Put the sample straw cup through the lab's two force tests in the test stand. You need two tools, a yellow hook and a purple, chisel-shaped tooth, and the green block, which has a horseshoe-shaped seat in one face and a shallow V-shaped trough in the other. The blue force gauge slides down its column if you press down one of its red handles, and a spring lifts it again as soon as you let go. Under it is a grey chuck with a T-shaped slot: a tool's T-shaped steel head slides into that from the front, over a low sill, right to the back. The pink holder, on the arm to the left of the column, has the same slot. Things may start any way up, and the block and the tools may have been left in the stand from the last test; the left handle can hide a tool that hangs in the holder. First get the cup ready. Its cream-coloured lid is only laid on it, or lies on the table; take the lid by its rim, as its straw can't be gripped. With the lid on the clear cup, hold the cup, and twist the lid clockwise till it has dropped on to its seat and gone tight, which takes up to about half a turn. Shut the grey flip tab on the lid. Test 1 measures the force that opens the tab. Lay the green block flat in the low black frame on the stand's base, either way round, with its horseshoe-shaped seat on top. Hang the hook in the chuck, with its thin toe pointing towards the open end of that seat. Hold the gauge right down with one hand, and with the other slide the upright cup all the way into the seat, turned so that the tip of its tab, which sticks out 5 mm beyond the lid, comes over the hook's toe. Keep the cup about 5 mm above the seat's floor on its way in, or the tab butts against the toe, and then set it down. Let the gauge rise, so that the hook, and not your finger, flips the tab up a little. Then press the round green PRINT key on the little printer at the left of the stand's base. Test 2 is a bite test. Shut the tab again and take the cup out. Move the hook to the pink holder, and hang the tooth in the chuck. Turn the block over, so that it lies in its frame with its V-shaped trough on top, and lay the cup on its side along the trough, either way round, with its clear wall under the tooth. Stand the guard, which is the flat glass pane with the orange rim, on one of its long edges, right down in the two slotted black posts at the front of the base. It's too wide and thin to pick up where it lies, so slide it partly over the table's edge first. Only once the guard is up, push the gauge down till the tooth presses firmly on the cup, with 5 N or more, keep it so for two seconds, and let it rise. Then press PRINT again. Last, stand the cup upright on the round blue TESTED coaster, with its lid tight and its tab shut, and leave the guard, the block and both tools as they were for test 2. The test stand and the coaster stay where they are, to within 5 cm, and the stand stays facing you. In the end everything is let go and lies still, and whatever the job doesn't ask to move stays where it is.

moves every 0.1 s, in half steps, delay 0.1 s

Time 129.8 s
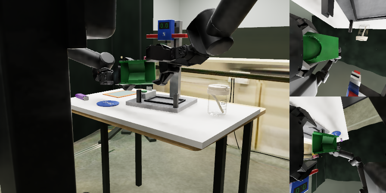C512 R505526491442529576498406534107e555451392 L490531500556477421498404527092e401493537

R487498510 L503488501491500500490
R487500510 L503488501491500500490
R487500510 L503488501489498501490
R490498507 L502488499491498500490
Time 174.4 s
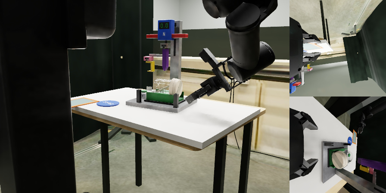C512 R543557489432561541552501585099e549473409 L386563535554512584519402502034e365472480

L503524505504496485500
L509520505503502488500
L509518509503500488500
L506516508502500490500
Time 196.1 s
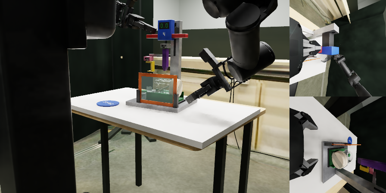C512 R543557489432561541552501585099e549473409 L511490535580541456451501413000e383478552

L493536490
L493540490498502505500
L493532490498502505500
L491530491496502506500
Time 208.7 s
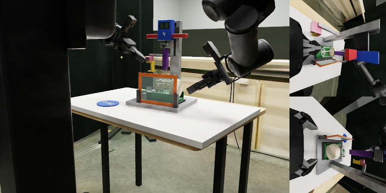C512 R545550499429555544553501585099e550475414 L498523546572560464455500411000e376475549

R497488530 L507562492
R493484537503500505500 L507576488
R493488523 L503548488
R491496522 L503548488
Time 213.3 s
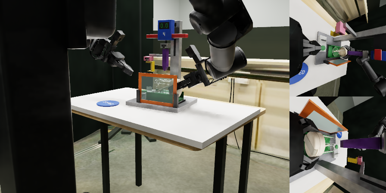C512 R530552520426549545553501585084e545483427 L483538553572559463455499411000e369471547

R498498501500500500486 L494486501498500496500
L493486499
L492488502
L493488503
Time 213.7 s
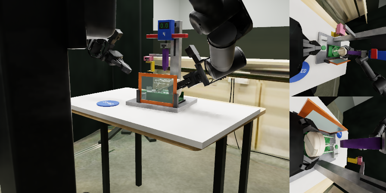C512 R529552520426550545553501585084e545483427 L481536554573558463455499411000e368468548

L497488499
L500492496
L503492496
L503492496
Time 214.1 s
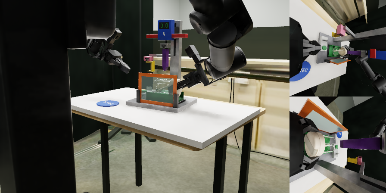C512 R529552520426550545553501585084e545483427 L480535554573558463455499411000e367467548

L503492496
L505492496
L505492496
L505492496
L505494497
L505494497
L505494496
L503494496
L503494496
L503494496
L503494496
L503494496
L503494496
L502496499
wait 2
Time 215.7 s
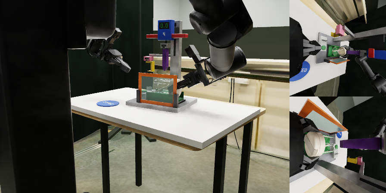C512 R529552520426550545553501585084e545483426 L480534554573558463455499411000e367467548

R500488500
R500476500
R504482498
R507490497
R524496486
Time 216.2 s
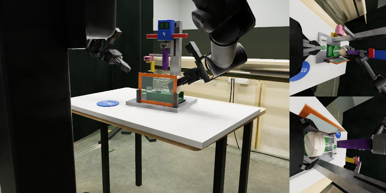C512 R529549520426549545552501585084e547481425 L480534554573558463455499411000e367467548

R541496478
R558494473502500499490
R565490469501498497490
R548494479
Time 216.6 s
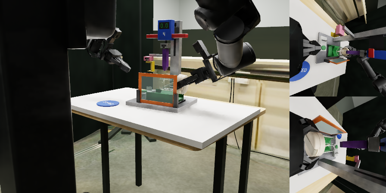C512 R537547515425549545552501586084e548480424 L480534554573557463455499411000e367467548

R547488482504496494490
R552480475507490492490
R568476470508490489490
R545482483506494493490
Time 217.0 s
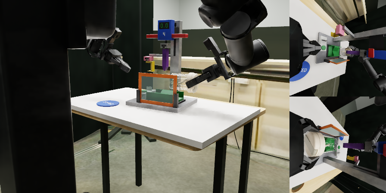C512 R549544508425551542546495589084e551477425 L480534554573557463455499411000e367467548

R542480480506492490490
R545472470511484486490
R555472467511486486490
R548472466514482482490
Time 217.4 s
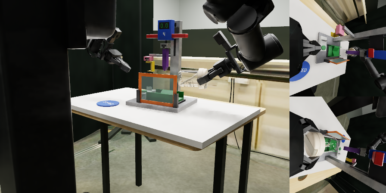C512 R556539504425554539538487592084e554475425 L480534554573557463455499411000e367467548

R542466462517476479490
R538464460517476476490
R532466460517476476490
R517468457516474477490
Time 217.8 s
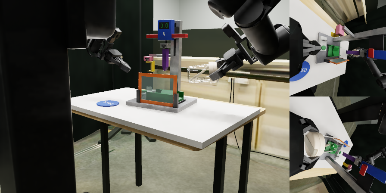C512 R564532494428561532515469594084e557470424 L480534554573557463455499411000e367467548

R505468460517474479490
R488472457518474478490
R475476457517474476490
R459476455517474479490e504462434
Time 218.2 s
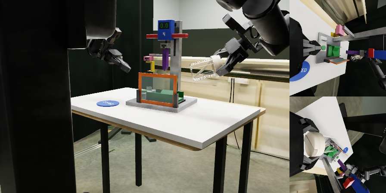C512 R563526487432568528495458590084e559466418 L480534554573557463455499411000e367467548

R447478459516476482490e499462432
R458488467509482487490
R453488471508484489490
R444486467511482486490
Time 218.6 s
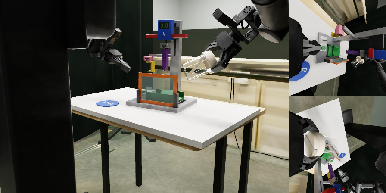C512 R553522479438574525474450583084e559459405 L480534554573557463455499411000e367467548

R447488468511482486490
R444488471511482486490
R438488472512482483490
R446488475509484487490
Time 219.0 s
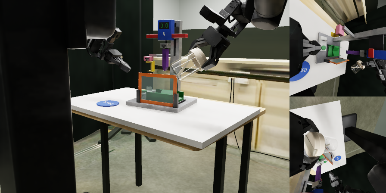C512 R541519473443579524457447573084e556454395 L480534554573557463455499411000e367467548

R441494484511482486490
R435498493514480482490
R448496498510484489490
R450502515510486489490
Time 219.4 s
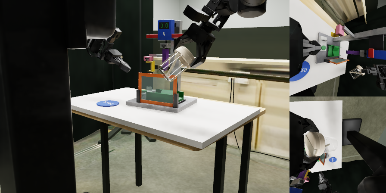C512 R531518471448583523443447563084e553451390 L480534554573557463455499411000e367467548

R443510529513482485490
R442506527513484490490
R450508535512486488490
R449514542513484485490
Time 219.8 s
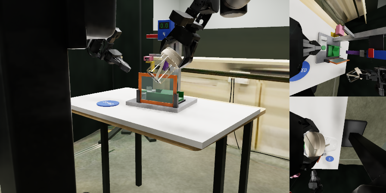C512 R521520475454586523431449552084e550458391 L480534554573557463455499411000e367467548

R443512547515482489490
R444512549512482488490
R442512550514482487490
R441512548515482489490
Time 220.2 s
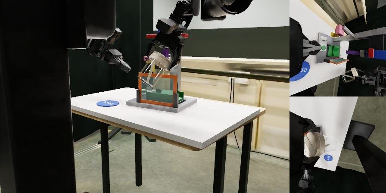C512 R510523484461588525420454538084e547469398 L480534554573557463455499411000e367467548

R442512545512482488490e486546549
R440514546511480486490e484544554
R443512547514482487490
R443512547514482487490
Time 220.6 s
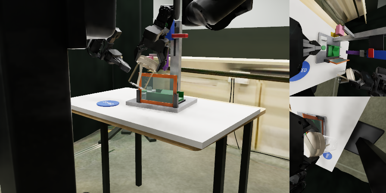C512 R500526493467590528411460523084e543479408 L480534554573557463455499411000e367467548

R440512546512480488490
R439512544512480488490
R444514544512482488490
R442514545512482488490
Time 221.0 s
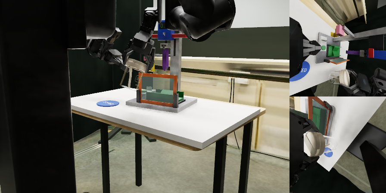C512 R487529503473590533405469506084e536488421 L480534554573557463455499411000e367467548

R442514545511482486490
R440512546511480486490
R441512548512480488490e483512566
R444512549512482488490e490506567
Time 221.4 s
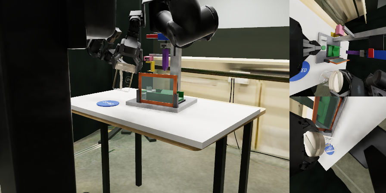C512 R476532513477590537403479491084e530492432 L480534554573557463455499411000e367467548

R464508532507490492490
R463506533507490492490
R457510545510486489490
R442506550510482489490e488494577
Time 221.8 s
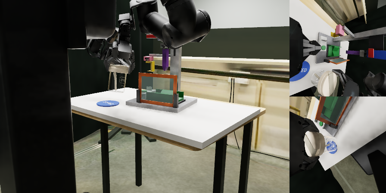C512 R470534519481589541402487483084e527493441 L480534554573557463455499411000e367467548

R464504532506488490490e504490556
R468510535506490490490
R462516542508490489490
R460510537507490492490
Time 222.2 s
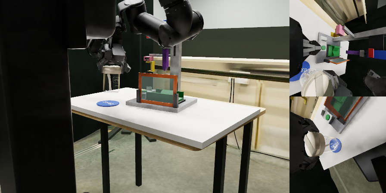C512 R462536527483588544404495473084e525492452 L480534554573557463455499411000e367467548

R475520523505492496490e503488534
R487528515503496496490e514488524
R497522508
R497520504
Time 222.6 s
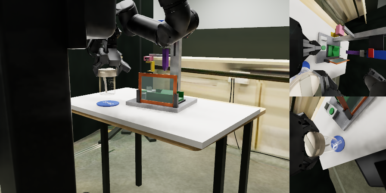C512 R457541531484588545405499468084e524491458 L480534554573557463455499411000e367467548

R495518504
R499518503
R499516503
R501514502e512494506
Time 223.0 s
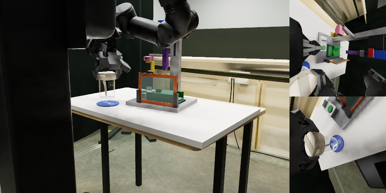C512 R457544532484588546405499468084e525490459 L480534554573557463455499411000e367467548

R501514502e512492507
R502514504
R502514504
R501508502
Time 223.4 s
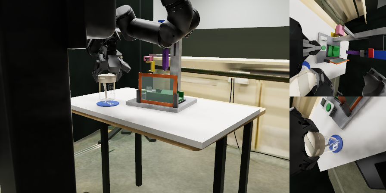C512 R457546532484588545405499468084e526490459 L480534554573557463455499411000e367467548

hold
hold
hold
hold
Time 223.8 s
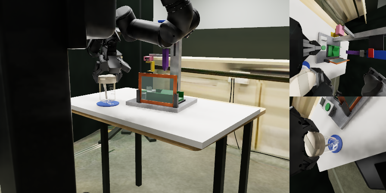C512 R457547532484588546405499468084e526490459 L480534554573557463455499411000e367467548

hold
hold
R499504503
R500508504
R498510505
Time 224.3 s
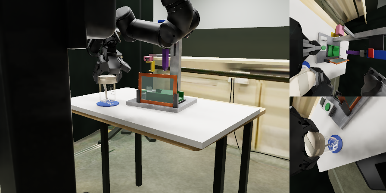C512 R457548532484588546405499469084e526490459 L480534554573557463455499411000e367467548

R496510506
R497508504
R498506501
R498506501
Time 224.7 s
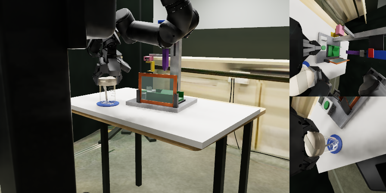C512 R457550533484588546405499469084e526490460 L480534554573557463455499411000e367467548

R498508501
R499508498500498500520e507494506
R500506496500498500520e510494506
R503504496499500498516
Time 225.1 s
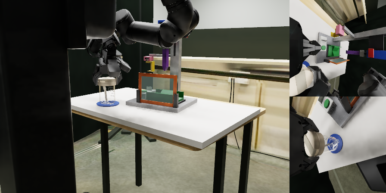C512 R456550533484587546405499468098e526489460 L480534554573557463455499411000e367467548

R501502497499500498505
R500480496
R503458492
R510438493
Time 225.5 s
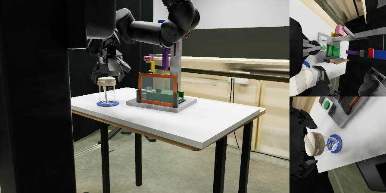C512 R456548532484587546405500468103e527489461 L480534554573557463455499411000e367467548

R518432491
R523426493
R525422492e531482510
R517454499e525484510
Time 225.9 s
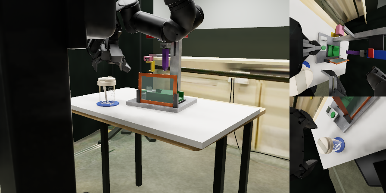C512 R460532529484588545405499468103e530487461 L480534554573557463455499411000e367467548

R509486505
hold
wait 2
L487492506500500500540
L477482511500500500540
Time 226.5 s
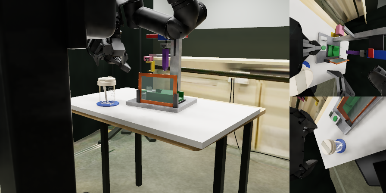C512 R461530530484587546405500468103e532486462 L480534554573557463455499411004e366466548

L469478515500500500540
L468478513500500500540
L467480514500500500530
L468480513500500500517
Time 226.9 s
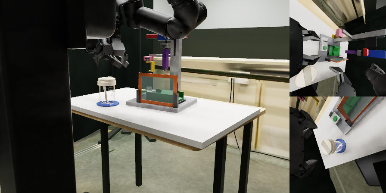C512 R461530530484587546405500468103e532486462 L475529557573557463455499411058e363460550

L481490507501500502505
L492500502
hold
hold
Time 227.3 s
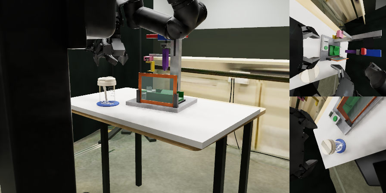C512 R461530530484587546405500468103e532486462 L471527558573557463455500411069e361455552

hold
hold
hold
hold
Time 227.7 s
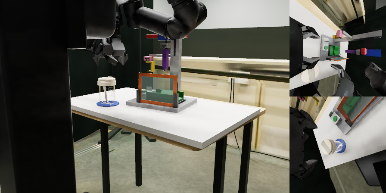C512 R461530530484587546405500468103e532486462 L471527558573557463455499411069e361455552

hold
hold
hold
hold
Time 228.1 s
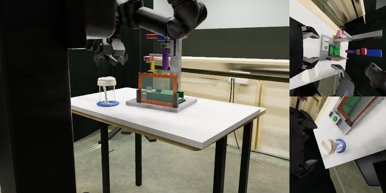C512 R461530530484587546405500468103e532486462 L471527558573557463455499411069e361455552

hold
hold
hold
hold
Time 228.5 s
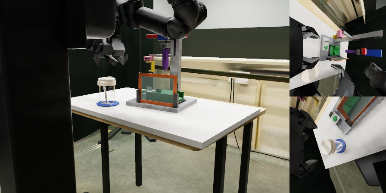C512 R461530530484587546405500468103e532486462 L471527558573557463455499411069e361455552

done
